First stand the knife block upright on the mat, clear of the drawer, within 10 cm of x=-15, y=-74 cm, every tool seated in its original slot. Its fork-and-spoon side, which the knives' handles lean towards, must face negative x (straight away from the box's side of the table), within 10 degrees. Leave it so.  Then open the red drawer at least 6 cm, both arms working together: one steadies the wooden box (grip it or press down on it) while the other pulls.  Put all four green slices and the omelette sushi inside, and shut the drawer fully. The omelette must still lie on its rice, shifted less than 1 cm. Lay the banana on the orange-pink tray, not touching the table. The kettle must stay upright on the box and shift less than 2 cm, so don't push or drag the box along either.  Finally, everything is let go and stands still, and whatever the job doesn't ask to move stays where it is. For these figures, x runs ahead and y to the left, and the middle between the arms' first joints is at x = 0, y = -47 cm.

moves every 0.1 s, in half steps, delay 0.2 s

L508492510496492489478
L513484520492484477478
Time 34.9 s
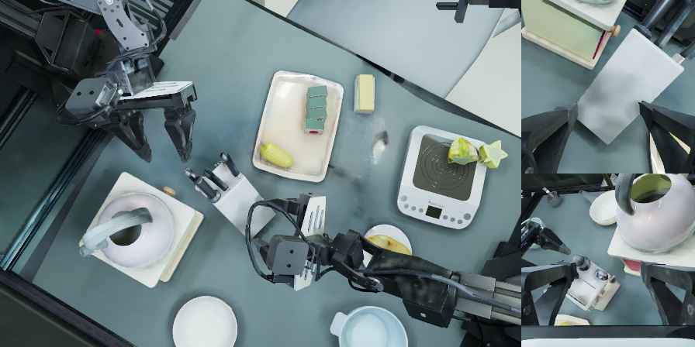C581 R467642277516558420591460490062 L501666256423555533484533407062

L523462542484468466487
L530440559478458460500
L518450579465450465500
L504468594458444468500
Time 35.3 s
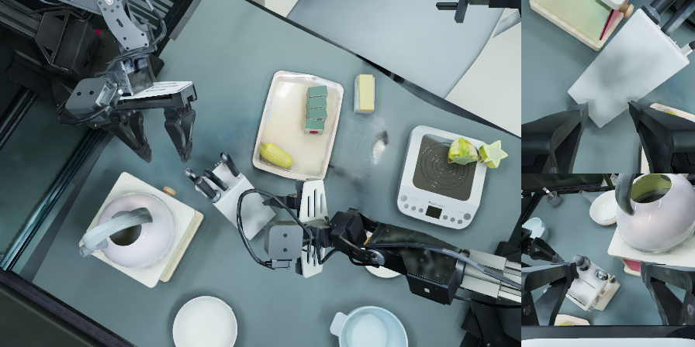C581 R467642277516558420591460490062 L506666261434574514508526404040

L494484592450438484500
L492484586446436498500
R508488493507496512460 L494484560450440509500
R516476487516494525460 L499486539454444516500
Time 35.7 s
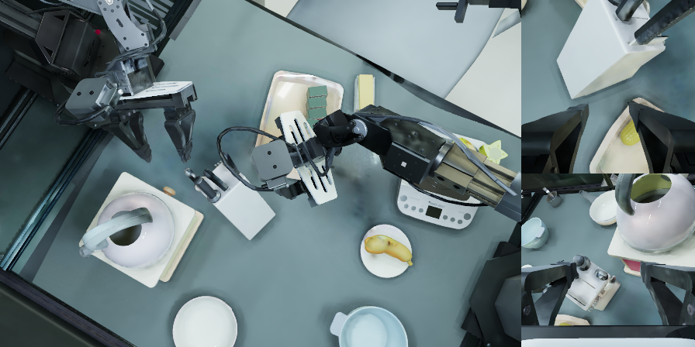C581 R467642277516558420591460490062 L507664276447581476541500409040

R541448471529482537460 L486504503469460515500
R560430460538470541478 L470522475482474512500
R567434452545460537492 L462522464494486510500
R565444448546454534500 L460516460498492508500
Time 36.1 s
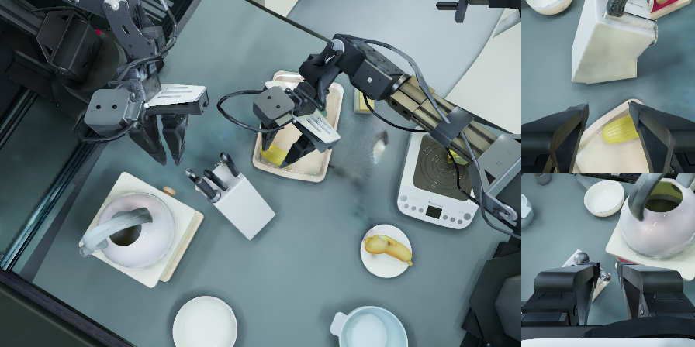C581 R471638275509571430598483496011 L508668284455569443564481426040

R551472452550450529500 L469498472499496507500
R541490455551448527500 L481490483501496506500
R527510462554448520500 L489484492
R517524468555448518500 L491484491
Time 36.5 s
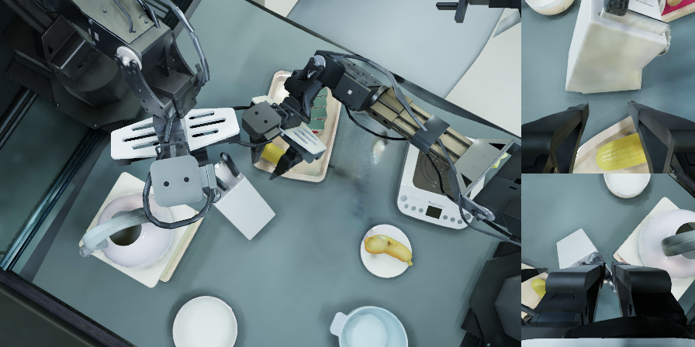C581 R480634267504591459596507526004 L503673280456567441567481429040

R510528472556446510500 L491484491
R509528475555444504500 L491482491
R509522475553440496500 L492484493
R507520476553438492500 L492484493
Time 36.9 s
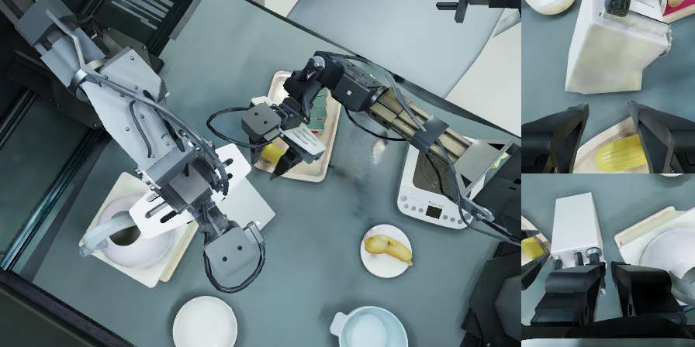C581 R481642261498600501577501564004 L503673279456567440568481429040

R505516477550438487500 L496486497
R503514476548436483500 L498488501
R501514477548436479500 L497490504
R497514479547436477500 L499490503
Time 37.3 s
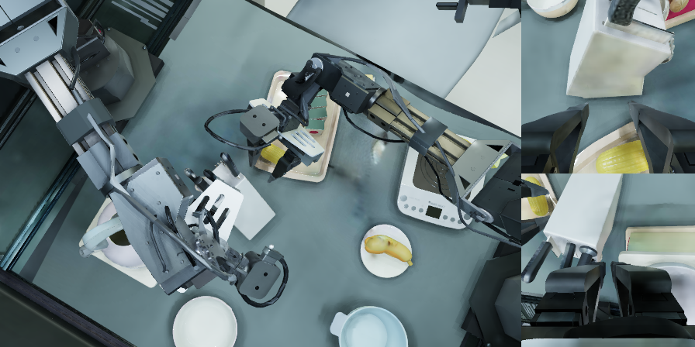C581 R480648258495595530550476583004 L502672278456566440569482430040

R496516480545440471500 L499492503
R494518481546442468500 L501494502
R495520487540452469500
R497520490534460470500
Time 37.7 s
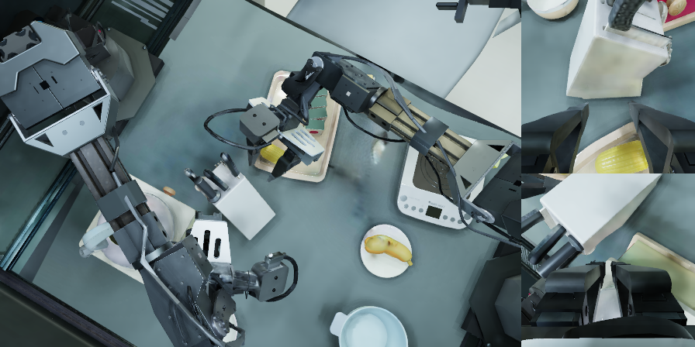C581 R478656253488579560506440580004 L502671278456567440569483430040

R510528501522472474500
R519540510516482480500
R523536513506490485500
R523528517501496490500
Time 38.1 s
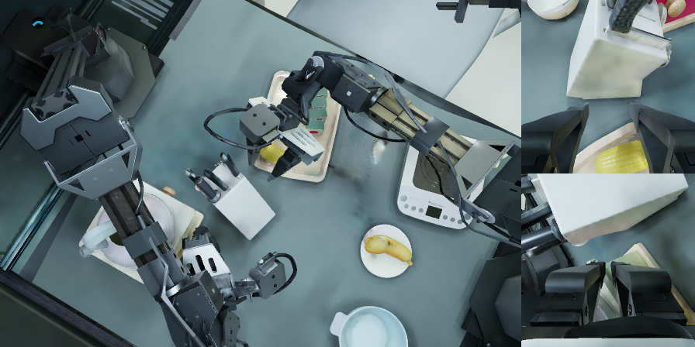C581 R477663253485569571485428567004 L502671278455567440569483430040

R520508516498498492500
R517494511498498492500
R513482507498496492500
R512480505499496494500
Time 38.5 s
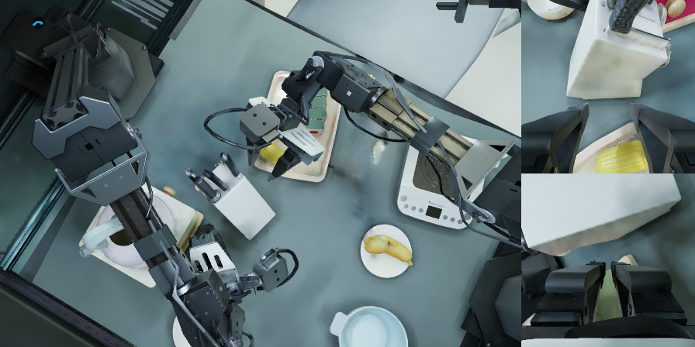C581 R479671255486568572482426565004 L502671278455567440569483430040

R512480505499498494500
R512478505498498492500
R509480504497498495500
R505482502
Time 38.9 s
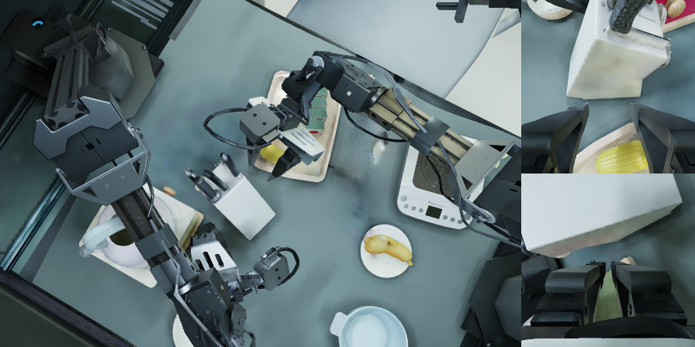C581 R479671255486567573481426565004 L502671278455567440569483430040

R504486500
R502490499
R500494500
R500496500
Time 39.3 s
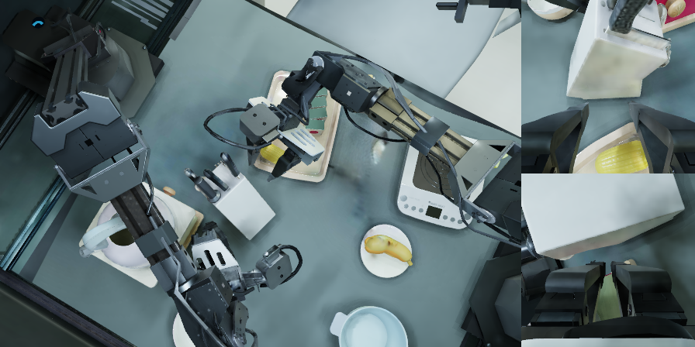C581 R480669255486568572480427565004 L502671278455567440569483430040

hold
hold
hold
R502512512 L490504490499502498500
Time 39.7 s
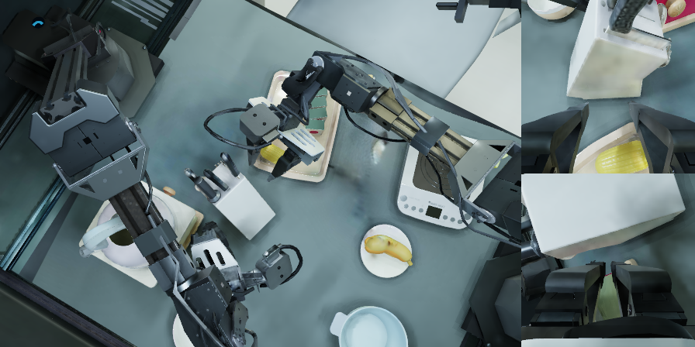C581 R480668255487569572479427566004 L502671278455567440569483430040

R504524523500504500500 L480510481499504498500
R511522528 L477508474
R514514526 L474506469
R524506530501500497500 L468498454496498502500
R532500533501498497500 L462490443496494505500
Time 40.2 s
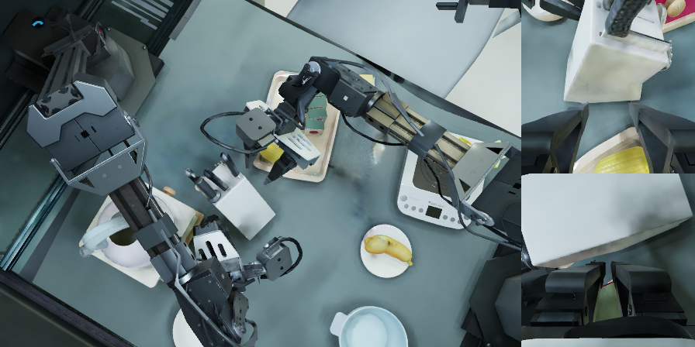C581 R481671259488569572480427566004 L500672277455567441568483428040

R530500529503496496500 L468492445496494502500
R533500532505494497500 L464490433495490503500
R536480528503494496500 L465468437496490505500
R541460525502494495500 L468446438497488506500
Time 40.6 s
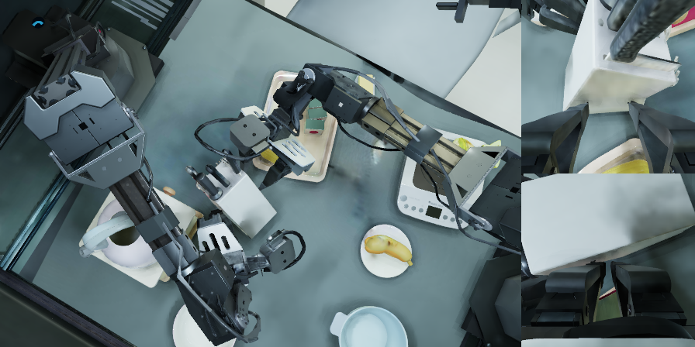C581 R482671261489569571480428567004 L498672275454566441567483428040

R544444526502494495500 L468428438498488505500
R544442526502492495500 L469414439499488507500
R542442527502492495500 L469414444500490509500
R542444527502492495500 L470416446500490509500
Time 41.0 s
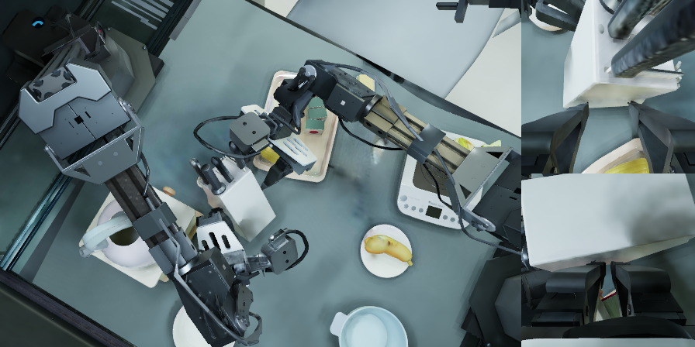C581 R483664261489569571480428567004 L499667274455567440567481428040

R543456529502492495500 L470428446500490509500
R542464527502492495500 L470436446500490509500
R542480527502492495500 L468452447499490507500
R539490526502490495500 L466460446498490508500
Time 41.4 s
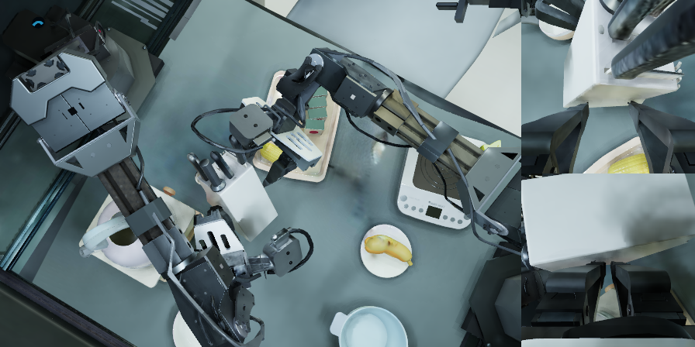C581 R484657261490569571480428567004 L500660274455567441567481428040

R538496527502492495500 L466468446498490508500
R539498526501492497500 L465470444498490508500
R538498527501492497500 L465470444498490508500
R537498525502492495500 L465470444499490510500
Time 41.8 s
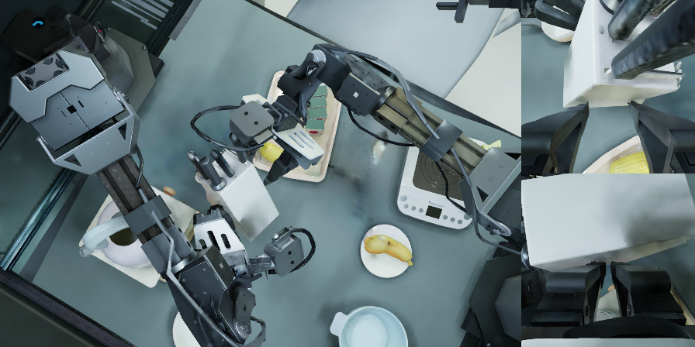C581 R484655261490569571480428567004 L500658274455567441567481428040

R537500525503492496500 L465472444499490510500
R537500525503492496500 L465470444498490508500
R533494544503498496500 L464460458499498510500
R528492560504506498500 L462450473499504510500
R525484582506516499500 L462440493499516510500
R522478595505524497500 L463432507499522510500
R524484573504516495500 L460442490498514513500
R525492575504520495500 L459454488497516511500
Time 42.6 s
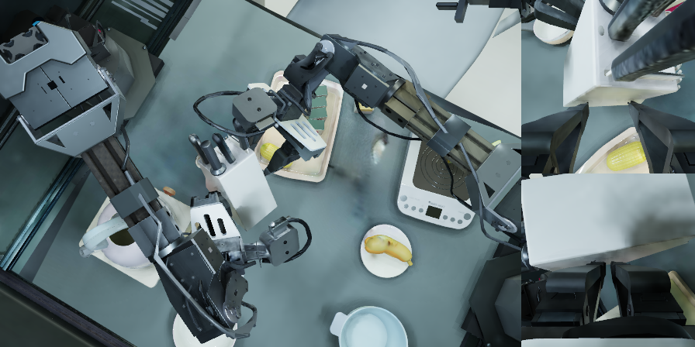C581 R483652270497569572489428568004 L501655281449568447558481421040

R522498586505526497500 L460464494495522507500
R525500571504522495500 L461466483495516507500
R524500573506524494500 L458466486496518509500
R521500584506530494500 L455464497497522511500
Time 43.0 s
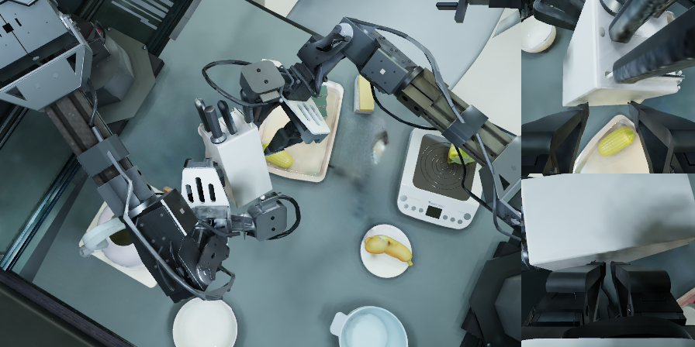C581 R483650280506569572497428570004 L501653288442568454547481414040

R521500568504524495500 L454464487497516511500
R522502570504528495500 L451464490499516510500
R523502579507534496500 L452464499499522510500
R524502564507526496500 L453466489500516509500
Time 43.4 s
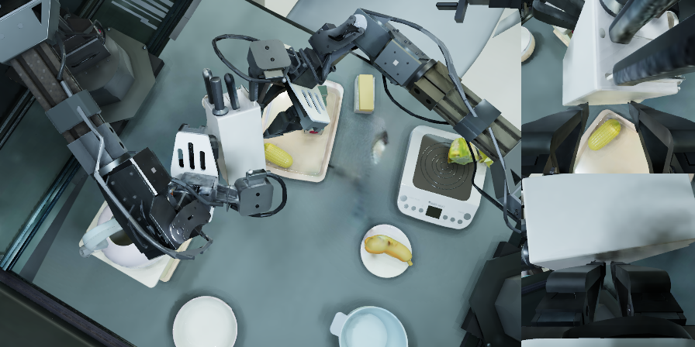C581 R482649291517570570508428569004 L501652296436568464532481407040

R524504564505528497500 L453466498501518511500
R521504575505534497500 L453468510500524509500
R525504557504526495500 L453468498500518509500
R523506558506528494500 L455468504503520510500
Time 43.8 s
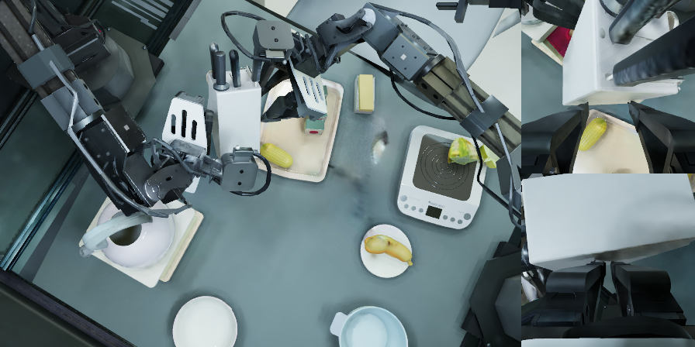C581 R481649304530570565523429566004 L501652306430568476514481403040

R520508566505538497500 L453470519503526510500
R520506548505530497500 L453468505503518510500
R521506550505532497500 L453468514504520511500
R518508558506540499500 L451474531504526511500
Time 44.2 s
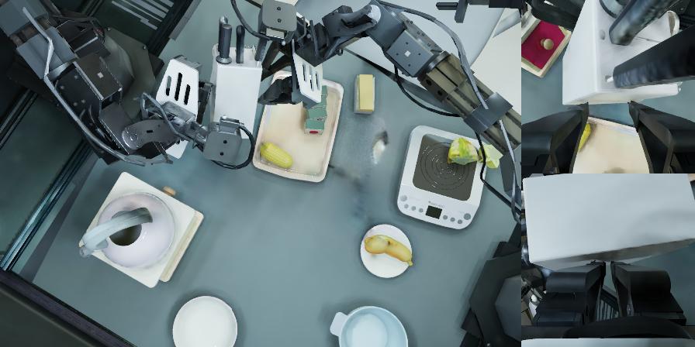C581 R482649314539570560531429563004 L501652313428568487500481402040

R518510570506546499500 L450474546504534511500
R519514572504548500500 L451476556507536512500
R518512538504534500500 L453478530506522511500
R519512535503534501500 L455476534506524511500
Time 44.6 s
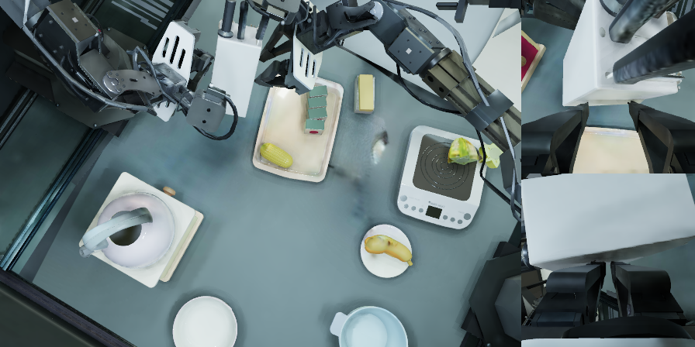C581 R482649327550570551543429556004 L501653322427568501481482403040

R518514541503544501500 L456478545506530511500
R519512526503534501500 L456476533507524512500
R518514513500528500500 L461474528508518511500
R518518504499530503500 L462478526508516510500
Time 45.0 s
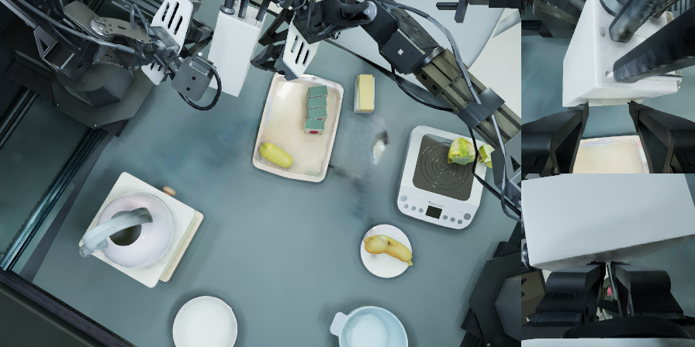C581 R482651340559570541551429548004 L500654332428568516463483409040

R519518510496530502500 L464478534508520510500
R522516511496528500500 L463476536508520511500
R522530515495528498500 L465488540508520511500
R523544517493526499500 L468498542508522511500
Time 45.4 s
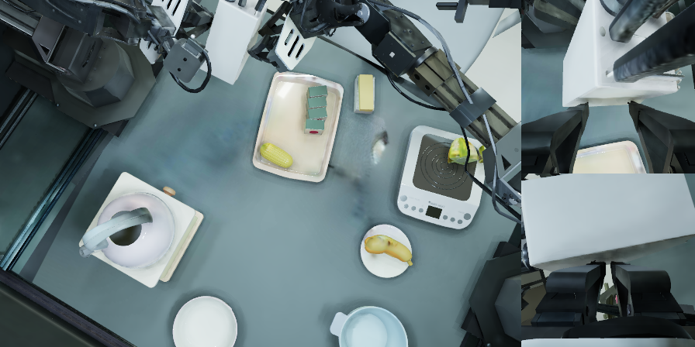C581 R482652346563570534557429540004 L499655337430568523454483413040

R522554506493520499500 L473516531508516511500
R521556493491514500500 L476524518508510510500
R519550480492512502500 L476522506507506508500
R515550473492512502500 L477518504506504506500
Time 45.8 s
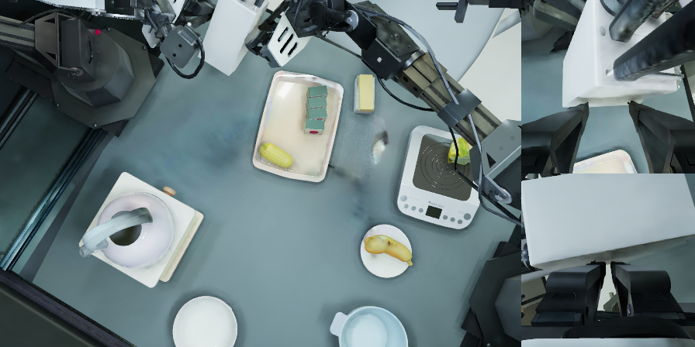C581 R483659352566570529560429536004 L499662342432568529447483417040

R516546471495512503500 L477514504507502508500
R516544471493510504500 L477512504507502508500
R516536471495512503500 L477504504505502509500
R513532470496514505500 L480500504504502507500
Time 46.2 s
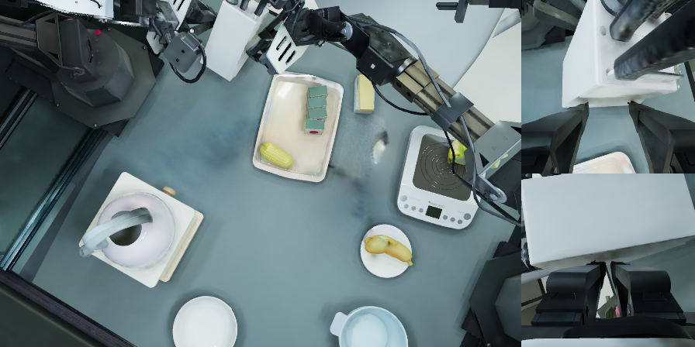C581 R483665352566570528560429538004 L499667342433568530447484417040

R510530472497514506500 L481496506506502506500
R509530475497512506500 L483494507506502506500
R509528475496510505500 L483496507507504508500
R507530476497510506500 L486498508504504507500
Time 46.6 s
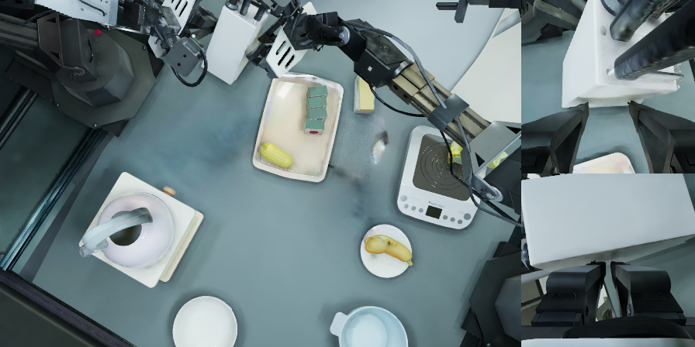C581 R482668352565571527560430538004 L499671341433568529447483417040

R507526476497512506500 L487494505504504507500
R507522476497514506500 L488490507504502507500
R509518475497512506500 L488490507505502504500
R509518475494510506500 L488488507505502504500
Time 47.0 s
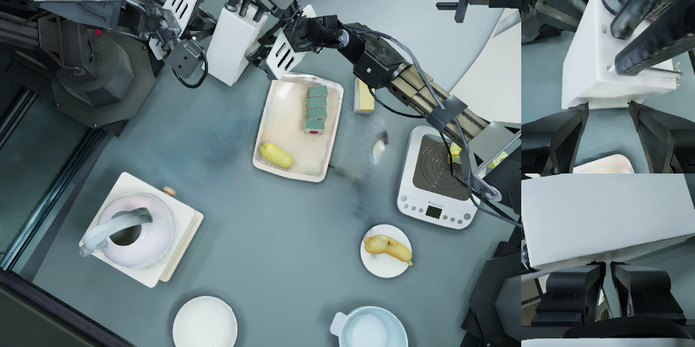C581 R482670352565571527560430538004 L499672341432567530447483417040

R509518475496510505500 L488490507505502504500
R509518475497512506500 L488488507505502504500
R509518475497512506500 L488488507505502504500
R509520475495510507500 L488488507505502504500
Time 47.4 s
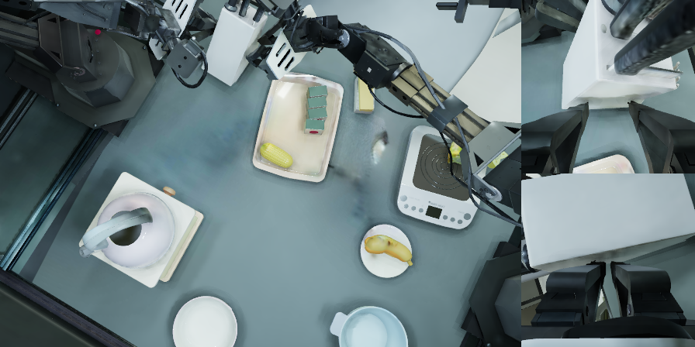C581 R482670352566570527560429538004 L499672341432567530447483417040

R509518475495510507500 L488488507505502504500
R509518475495512507500 L488490507505502504500
R509518475495510507500 L488488507505502504500
R511516474494510506500 L488488507505502504500
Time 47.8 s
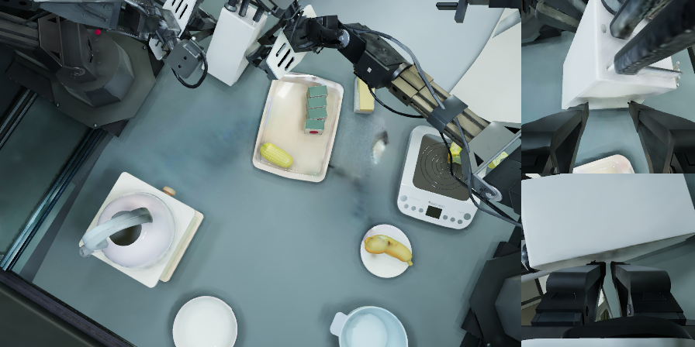C581 R482670352565571527560430538004 L498672341432567530447483417040

R510516476496510505500 L488488507505502504500
R512516475496510505500 L488488507505504504500
R503520480498508505500 L477492508505500504500
R499524485499506507500 L468494508503496505500
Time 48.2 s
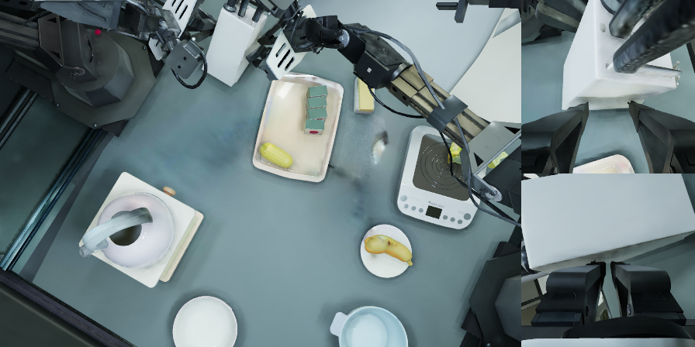C581 R482670352565571527560430538004 L498672341432567530447483417040

R495526487500506509500 L474502507502496504500
R497522486500508509500 L486508503501498502500
R492516490499508507500 L498508496
R486510496498504505500 L511508494
